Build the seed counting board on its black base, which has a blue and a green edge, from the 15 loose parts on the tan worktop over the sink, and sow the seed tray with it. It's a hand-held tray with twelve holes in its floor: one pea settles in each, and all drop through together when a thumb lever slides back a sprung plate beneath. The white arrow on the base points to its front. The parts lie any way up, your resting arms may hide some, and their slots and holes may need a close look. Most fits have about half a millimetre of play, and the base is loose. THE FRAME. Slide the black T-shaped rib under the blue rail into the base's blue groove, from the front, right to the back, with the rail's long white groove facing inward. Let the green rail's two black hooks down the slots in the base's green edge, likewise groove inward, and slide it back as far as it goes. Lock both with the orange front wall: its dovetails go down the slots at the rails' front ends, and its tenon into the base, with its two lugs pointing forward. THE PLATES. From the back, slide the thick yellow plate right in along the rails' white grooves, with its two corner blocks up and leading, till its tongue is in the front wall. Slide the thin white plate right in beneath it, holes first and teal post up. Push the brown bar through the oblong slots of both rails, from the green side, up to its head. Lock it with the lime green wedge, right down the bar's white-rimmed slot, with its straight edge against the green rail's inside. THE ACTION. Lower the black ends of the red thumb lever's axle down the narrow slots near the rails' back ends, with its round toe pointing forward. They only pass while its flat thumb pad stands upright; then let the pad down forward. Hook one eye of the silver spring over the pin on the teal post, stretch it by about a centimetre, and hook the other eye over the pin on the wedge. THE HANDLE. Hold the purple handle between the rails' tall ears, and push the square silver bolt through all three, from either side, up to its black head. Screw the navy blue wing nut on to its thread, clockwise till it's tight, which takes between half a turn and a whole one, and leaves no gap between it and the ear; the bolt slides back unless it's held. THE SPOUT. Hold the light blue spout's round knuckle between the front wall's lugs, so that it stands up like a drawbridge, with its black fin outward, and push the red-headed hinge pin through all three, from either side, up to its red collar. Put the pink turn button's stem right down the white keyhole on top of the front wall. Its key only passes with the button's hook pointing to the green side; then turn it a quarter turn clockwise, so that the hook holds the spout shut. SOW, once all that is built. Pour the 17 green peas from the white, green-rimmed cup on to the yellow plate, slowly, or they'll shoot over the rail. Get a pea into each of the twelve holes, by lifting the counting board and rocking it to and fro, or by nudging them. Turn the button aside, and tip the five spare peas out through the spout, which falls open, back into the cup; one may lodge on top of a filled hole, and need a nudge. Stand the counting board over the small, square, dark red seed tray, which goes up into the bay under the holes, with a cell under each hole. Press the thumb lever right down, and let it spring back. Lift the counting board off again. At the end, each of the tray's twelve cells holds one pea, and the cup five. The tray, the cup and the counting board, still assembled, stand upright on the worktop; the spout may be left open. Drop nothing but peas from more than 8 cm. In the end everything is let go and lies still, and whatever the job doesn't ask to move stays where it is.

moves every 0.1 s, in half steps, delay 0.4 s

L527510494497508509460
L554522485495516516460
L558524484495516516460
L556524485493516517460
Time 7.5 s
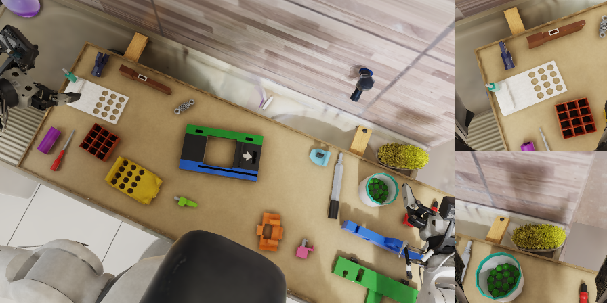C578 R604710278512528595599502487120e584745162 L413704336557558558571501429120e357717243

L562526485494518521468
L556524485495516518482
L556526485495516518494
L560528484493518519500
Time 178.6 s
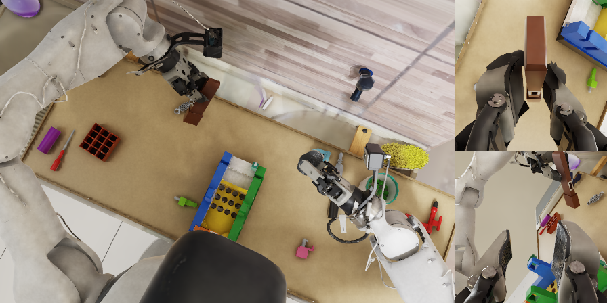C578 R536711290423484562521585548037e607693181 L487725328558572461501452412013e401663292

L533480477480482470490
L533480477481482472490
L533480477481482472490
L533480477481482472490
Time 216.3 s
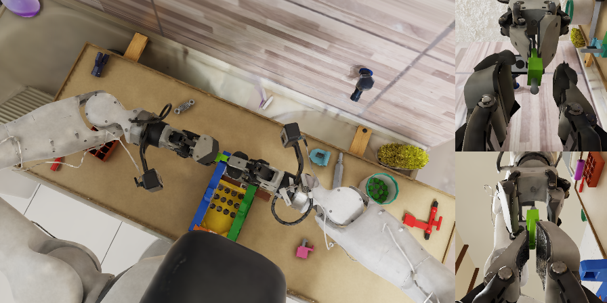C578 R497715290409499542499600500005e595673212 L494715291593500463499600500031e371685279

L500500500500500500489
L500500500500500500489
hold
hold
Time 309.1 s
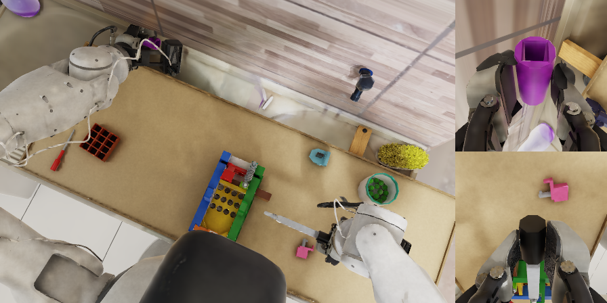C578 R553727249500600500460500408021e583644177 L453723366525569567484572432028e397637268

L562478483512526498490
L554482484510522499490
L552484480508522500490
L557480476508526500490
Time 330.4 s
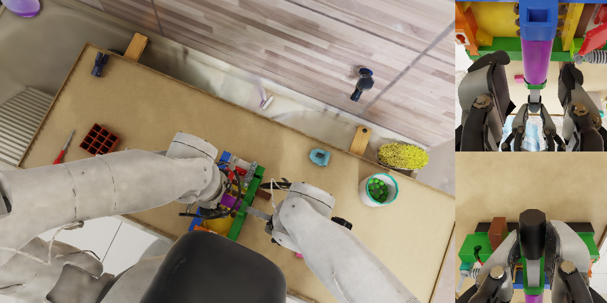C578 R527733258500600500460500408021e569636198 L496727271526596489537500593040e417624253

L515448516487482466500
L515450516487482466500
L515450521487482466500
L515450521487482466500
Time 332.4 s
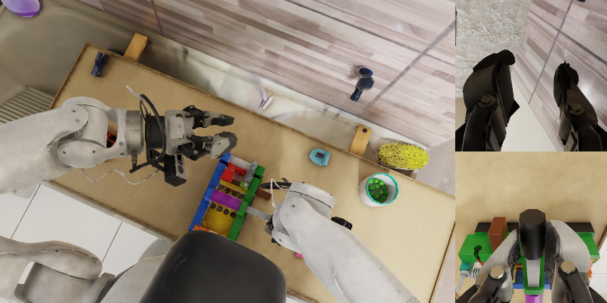C578 R527733258500600500460500408021e569636199 L502675297599514507489533594033e370653256

R483498507 L474464546483480472500
R476498511 L472468544483480472500e484542509
R473500513 L469470547483480472500e486542509
R469500514 L467472548481480472500
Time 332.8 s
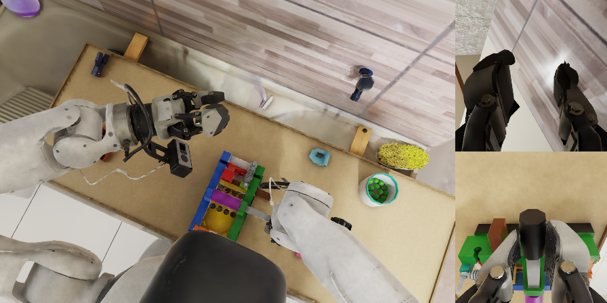C578 R527733258502600499459500409021e568636199 L498666306598494521484547587033e366660257

R469498514 L465476550481478472500
R471498513 L464478547481480472500
R481498508 L462486547480480475500
R493500504 L459488550480478475500
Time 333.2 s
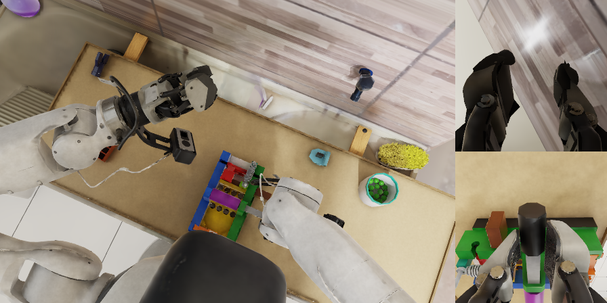C578 R523733260503600499459501409021e564635202 L492659316590479537482561577033e363667259

L458492548480480475500
L458494548480480475500
L456498549478478477500
L455502550478478477500
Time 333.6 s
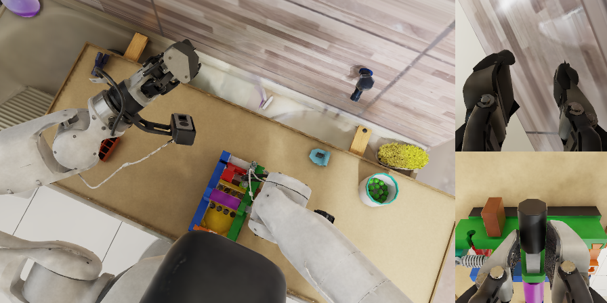C578 R519733262502600500459501409021e562635205 L484655327578469555484575565033e362672261

L454504548478478477500
L454508548477478480500
L453512546477480480500
L451512544479480479500
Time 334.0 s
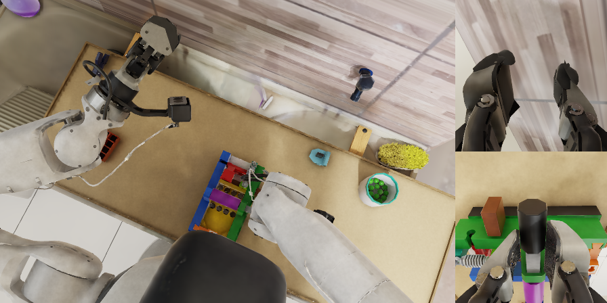C578 R519733262502600499459500409021e562635205 L474654338561466571490586550033e362673262

L451518544477478480500
L452520542475478480500
L454522539475478480500
L453524538475478480500
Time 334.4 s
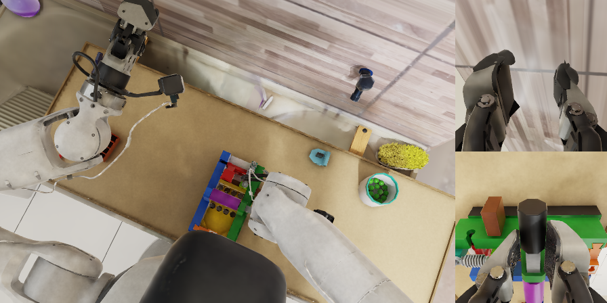C578 R519733262502600500459500409021e562635205 L464656348544471585498594533033e363671263

L453530538476480482500
L452530536476480482500
L451534532474478483500
L454534529474478483500
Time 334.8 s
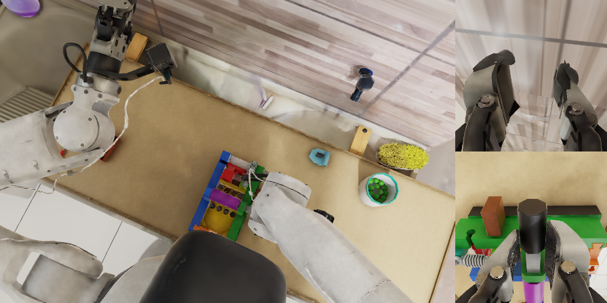C578 R519733262502600500459500409021e562635205 L454661357526483595509599515033e365668264

L456538528474480483500
L458540526472480484500
L456542522472480484500
L458542521472480484500
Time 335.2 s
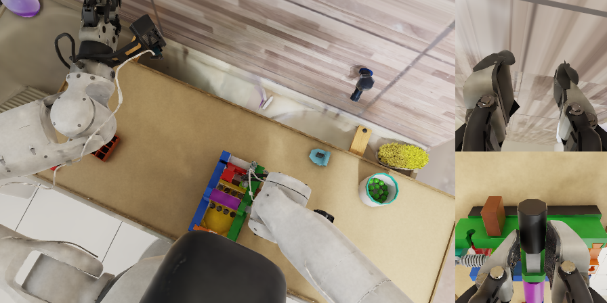C578 R519733262502600500459500409021e562635205 L444669364509501600521598497033e367666265

L460546519472480484500
L461544516473482485500
L462548512470482484500
L464548511470482484500
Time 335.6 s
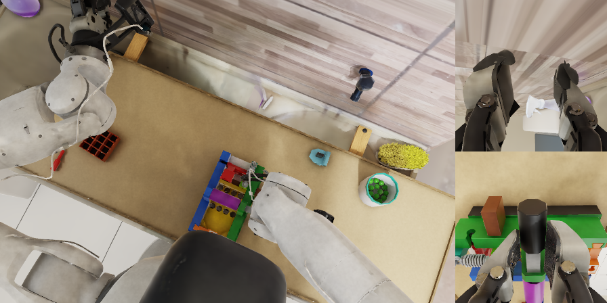C578 R519733262502600500459500409021e562635205 L435678369497522598534592481033e369663267

L467548508471482486500
L466550506469482487500
L470550503468484485500
L471550501468484485500
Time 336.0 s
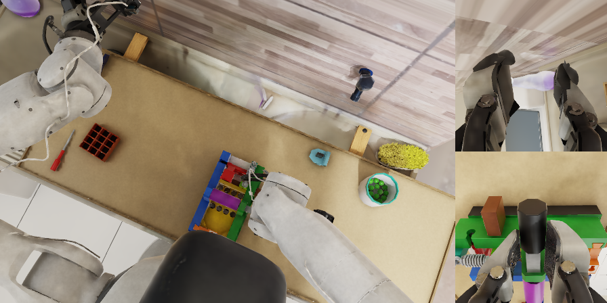C578 R519733262502600500459500409021e562635205 L427689371488544589548581467033e371662268

L472550498469484487500e517484509
L474550498469484487500e520484511
L476548497471484486500
L477552494468484485500
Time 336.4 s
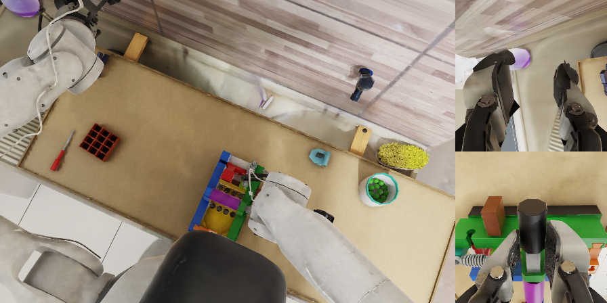C578 R519733262502600500459500409021e562635205 L421700372484565575561566456033e373661271

L481552491468486485500
L481550491468486485500
L486550488468486485500e527490521
L488550489468486485500e532490522
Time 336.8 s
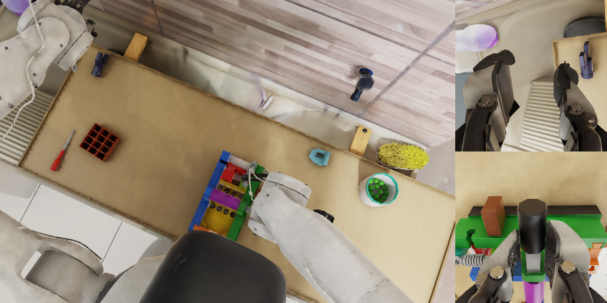C578 R519733262502600500459500409021e562635205 L417711370486582556573547450033e377659273

L486552490468486485500
L488554489471486486500
L494536494481492491500
L501528496488496495500
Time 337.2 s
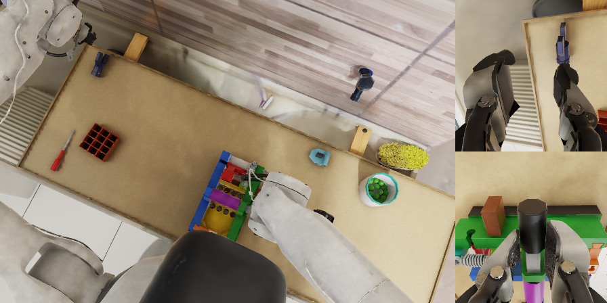C578 R519733262502600500459501409021e562635205 L415721368493594533582524449033e381659278

L507526496490496495500e520492511
L507528496491496497500e522490510
L498520501496498499500
L500518500495498497500
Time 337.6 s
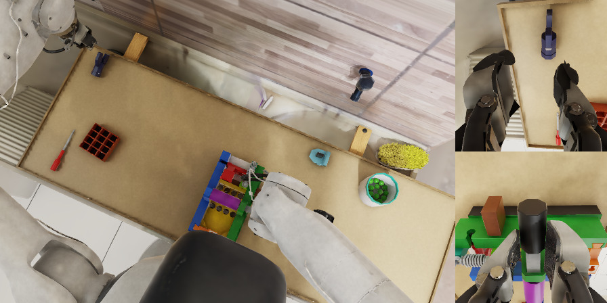C578 R519733262502600500459501409021e562635205 L414730366499599516587508452033e385661282

L501516498
L501512498496498499500
L504510499e516490504
L504510499497500497500e516488504
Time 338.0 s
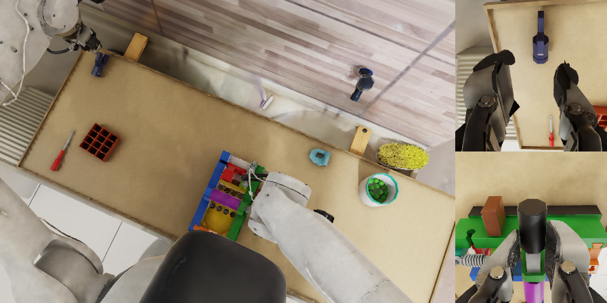C578 R519733262502600500459501409021e562635205 L415735365502599511588503453033e388660284

L498508499
L498506501498498499500
hold
hold
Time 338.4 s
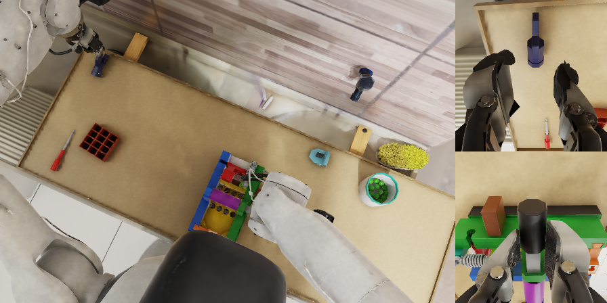C578 R519733262502600500459501409021e562635205 L416737365504600508589500454033e390660285

hold
hold
R500500500500500500514 L502520499
R500500500500500500511 L502536501
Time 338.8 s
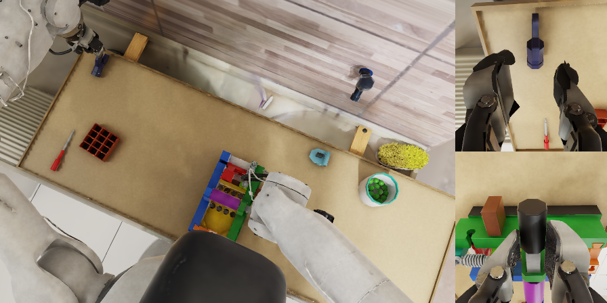C578 R519733262502600500459501409021e562635205 L416738365504600507589499455033e391660286

R499500498500498500506 L502542499
L499528498
R505500494 L498522499
R510502493 L499522502
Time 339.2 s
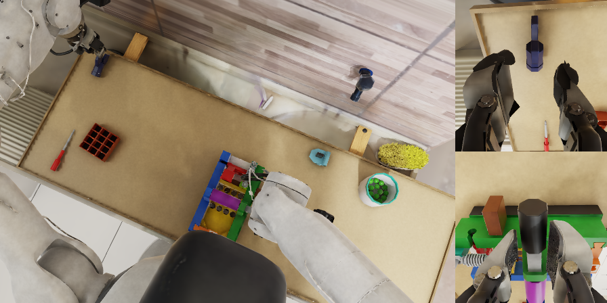C578 R519733262502600500459501409029e562635205 L416740365505600507589499455033e391660286

R513502494 L498522501e510498505
R511502495501500502500 L498516501e509496503
R506502498 L496506501
R507502496 L498504501
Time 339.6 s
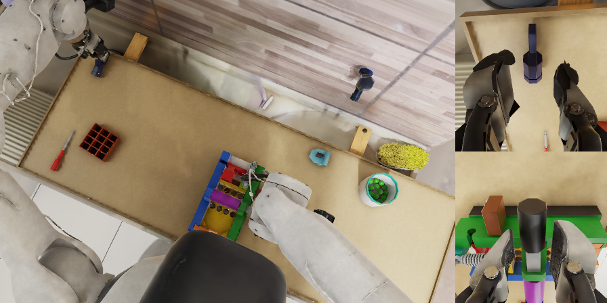C578 R519733262502600500460501408032e562635204 L417746365505600507589499455033e392662287

R509502495 L500504500
R511502495501500502500 L500506500
R511502496 L500508500
R509502495 L498506501
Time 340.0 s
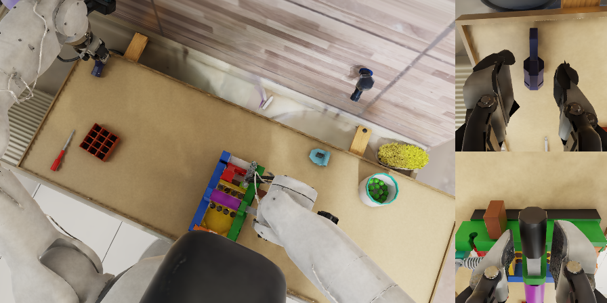C578 R521733261501600501460501408032e564635203 L417748365505600507589499455033e393662288

R505500496
hold
R502500499498500501468 L501502502501500502467
R502502499498500501468 L501502502501500502467
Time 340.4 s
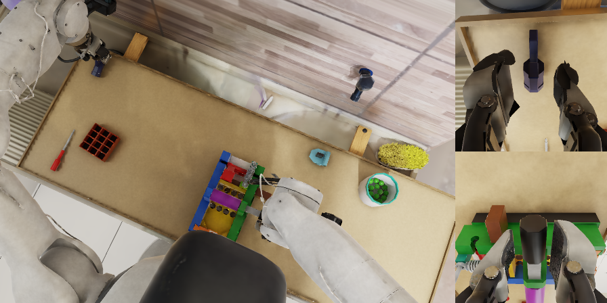C578 R523733260500600501460501408032e566635202 L417749365505600507589499455033e393662288

R502502499500500500480 L498500501500500500480
R502502499500500500480 L498500501500500500492
R502500499500500500480 L498500501500500500492
L500500500500500500492
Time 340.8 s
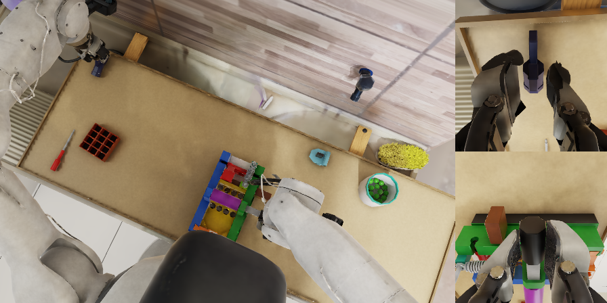C578 R523733260500600501460501408021e566635201 L417750365504600507589499455014e393662288

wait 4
R493500504500500500506
R483500507
R478498509
R476498510
R476498511
R478498511
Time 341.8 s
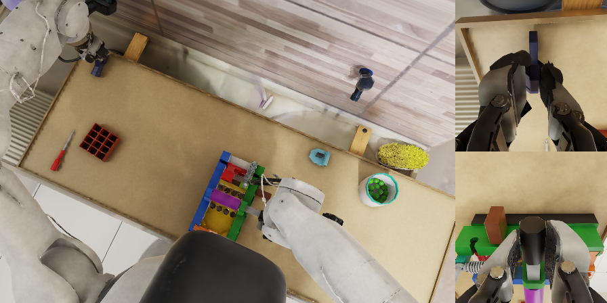C578 R523734260500600500460500408021e566635202 L417750365504600507589499455008e393662288

R481498508
R483498507
R481498508
R481498508
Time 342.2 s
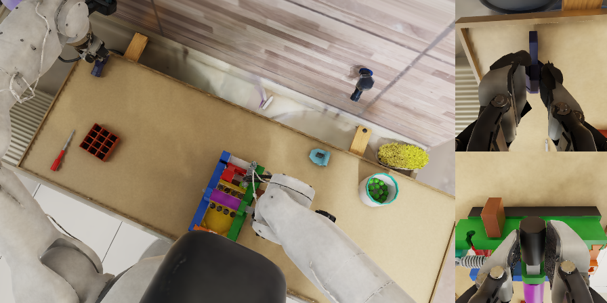C578 R519734262500600500460500408021e563635204 L417750365504600507589499455008e393662288

R485498507
R489498505
R491498505
R492498502
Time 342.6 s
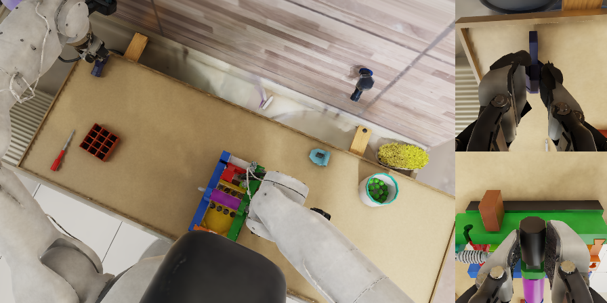C578 R517733263500600500460500408021e561635206 L417750365504600507589499455008e393662288

R492498502
R492498502
R496498501
R498500501
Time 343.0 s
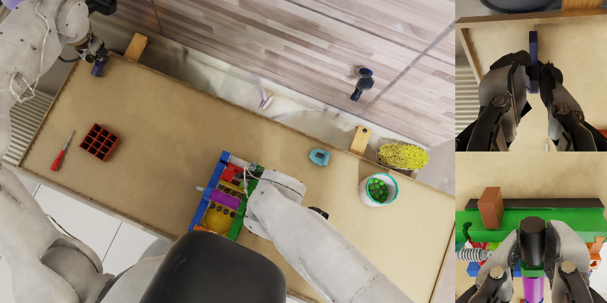C578 R516733263501600500460500408021e560635207 L417750365504600507589499455008e393662288

hold
hold
hold
L500482500
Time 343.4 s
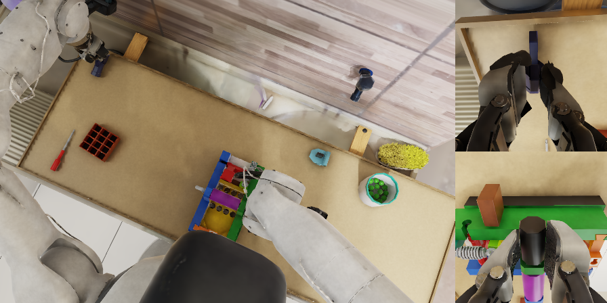C578 R515733263500600501460501408021e560635207 L417750365504600507589499455008e393662288

L500464500
L508458493518502503492
L516460485533504506492
L526470469535508504492
L529478466536510501492
L531486463535514498492
L532488461534518496492
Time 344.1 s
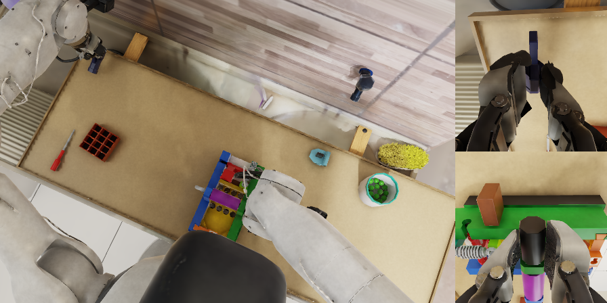C578 R515733263500600501460500408021e560635207 L417744365501599515589506455008e390659284

L530490461531520491492
L532492461527522487492
L531494463526522482492e446536441
L531494463523524478492
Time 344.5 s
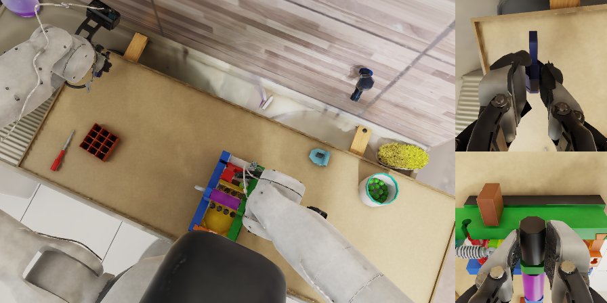C578 R515733263500600501460500408021e560635207 L421740359502591541585520451008e377657272

L525494467520524477492
L520496471518524476492
L515500473514524477492
L513502473511522476492
